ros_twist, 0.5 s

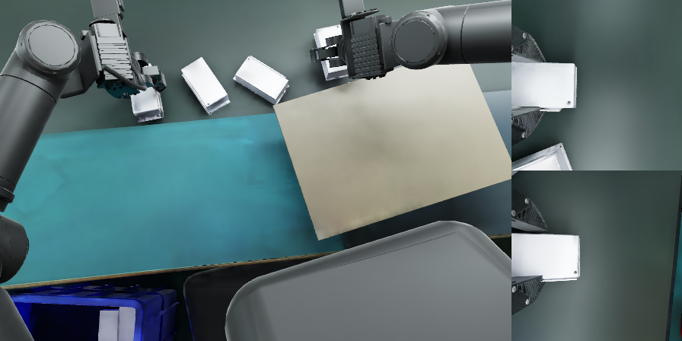R 515 -196 33, 41 0 -91, 1 -100 0, 52. L 518 204 26, 18 1 -98, 2 -100 -1, 52. Camera 148 47 867, 18 -4 -98, -21 -98 0

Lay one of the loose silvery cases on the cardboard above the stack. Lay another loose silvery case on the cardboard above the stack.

right_twist: {linear: {x: -0.034, y: -0.029, z: 0.215}, angular: {x: 0.00, y: 0.00, z: 0.00}}
right_gripper: {position: 0.038}
left_twist: {linear: {x: -0.013, y: -0.021, z: 0.144}, angular: {x: 0.00, y: 0.00, z: 0.00}}
left_gripper: {position: 0.038}
